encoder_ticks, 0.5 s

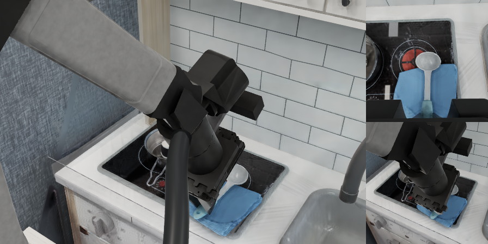R joints -11 90 44 -15 -5 -8, 312 -50 26, 50 -1 -87, -3 -100 0, 16. Camera -105 -299 513, 68 46 -57, 56 -83 0
1928,3069,2551,1882,1995,1962,16

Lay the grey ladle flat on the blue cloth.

1926,3061,2542,1887,1995,1960,1
